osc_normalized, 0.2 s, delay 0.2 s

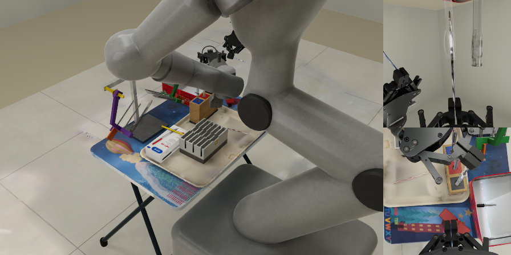R 308 -243 210, -1 52 -86, 100 1 0, 1. L 334 -157 246, 75 -65 -14, 66 76 0, 1. Camera -432 811 860, 53 -60 -61, -75 -66 0

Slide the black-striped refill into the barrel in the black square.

[0.000, 0.000, 0.000, 0.000, 0.000, 0.000, 1.00, -0.002, 0.004, -0.108, 0.000, 0.000, 0.000, 1.00]
